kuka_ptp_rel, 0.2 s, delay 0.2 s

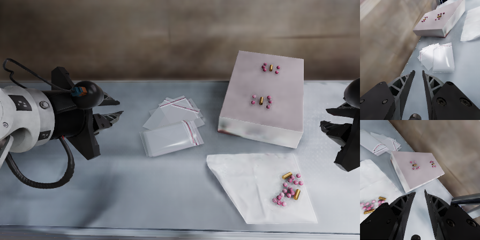R joints -112 -55 81 -111 -15 27 18, 409 -223 108, 73 17 -66, 58 -66 48, 27. L joints 104 -88 -97 -99 51 -6 -45, 443 144 102, 71 -40 -58, -70 -42 -57, 22. Camera 87 3 444, 69 5 -73, 3 -100 -4

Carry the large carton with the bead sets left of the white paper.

R: PTP_REL {A1 8.89, A2 1.25, A3 -5.24, A4 7.13, A5 -4.11, A6 -3.44, A7 3.73}
R: GRIP(26.2)
L: PTP_REL {A1 -7.52, A2 -1.02, A3 6.22, A4 8.48, A5 6.38, A6 -0.46, A7 3.03}
L: GRIP(21.2)
